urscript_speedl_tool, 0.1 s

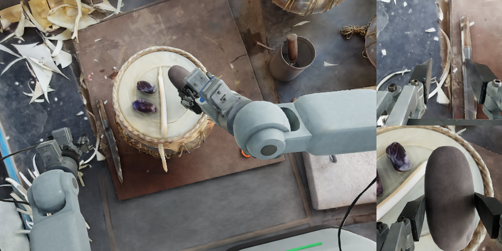R -3 691 219, -43 74 51, 67 -12 73, 54. L -355 889 109, -17 83 53, 95 0 30, 39. Camera 1081, 0 99 16, 100 0 0

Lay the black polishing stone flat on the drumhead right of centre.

speedl(in_tool([-0.062, -0.022, 0.059, 0.03, -0.03, 0.05]), a=5) # right
rq_move(221) # right
speedl(in_tool([0.000, 0.000, 0.000, 0.00, 0.00, 0.00]), a=5) # left
rq_move(159) # left
